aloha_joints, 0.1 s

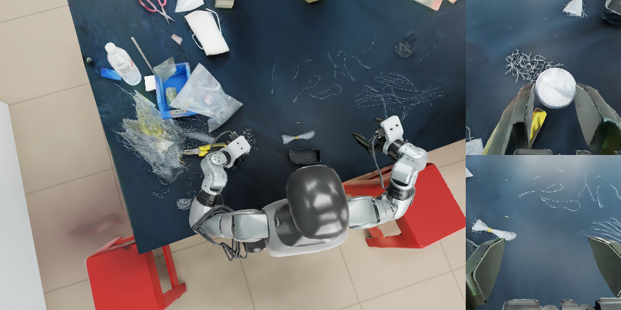R joints -10 -46 -47 -39 8 80 76, 243 -268 176, 72 35 -60, 41 -91 -4, 82. L joints -16 48 0 -37 -9 59 -62, 237 114 68, 31 -64 -70, -90 -44 1, 35. Camera 63 186 1041, 16 -3 -99, -12 -99 1
[-0.276, 0.831, 0.004, -0.639, -0.150, 1.028, -1.085, 0.43, -0.166, -0.803, -0.813, -0.681, 0.137, 1.397, 1.326, 1.00]

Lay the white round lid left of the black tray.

[-0.395, 0.802, -0.175, -0.669, -0.134, 1.065, -1.070, 0.00, -0.166, -0.803, -0.813, -0.681, 0.137, 1.397, 1.326, 1.00]
